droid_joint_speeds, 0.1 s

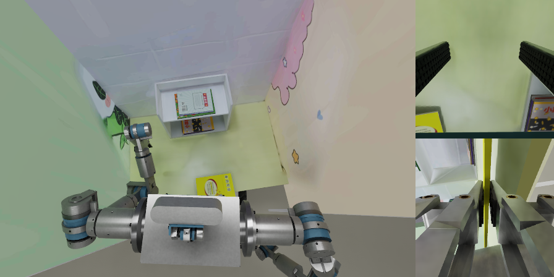R joints 64 -65 -138 -67 23 -49 80, 121 -112 55, 79 57 -20, -22 -4 -97, 6. L joints 58 108 82 97 -156 127 -88, 346 310 160, -1 0 -100, 99 17 -1, 81. Camera 55 -48 1349, 32 2 -95, 4 -100 -1

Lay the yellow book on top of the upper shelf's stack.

[0.02, -0.01, 0.00, 0.04, 0.00, -0.01, 0.00, 1.00, 0.00, 0.00, 0.00, 0.00, 0.00, 0.00, 0.00, 0.14]
